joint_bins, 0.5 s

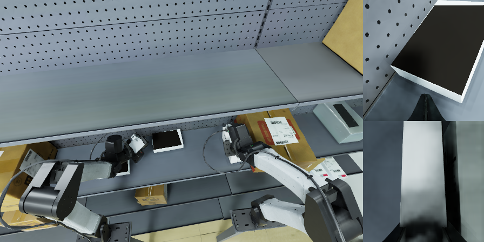R joints 16 68 36 -23 15 7, 299 -268 94, 61 -9 -79, 3 -99 13, 27. L joints -13 94 30 31 28 35, 359 146 67, 61 -62 -49, -78 -57 -26, 0. Camera -96 -7 807, 62 -4 -78, -10 -99 -2

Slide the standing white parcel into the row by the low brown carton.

127 130 121 137 126 126 0 128 128 128 128 128 128 0
